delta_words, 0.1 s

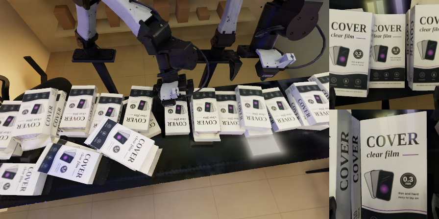R 47 497 290, 25 88 -40, -97 26 -4, 98. L 270 385 316, 0 93 -36, -100 0 0, 98. Camera 583, 1 89 45, 100 -1 0

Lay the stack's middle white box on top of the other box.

R left 41 up 43 away 1 tipaway 1 cw 2 tipright 1 open 1 L right 0 open 1
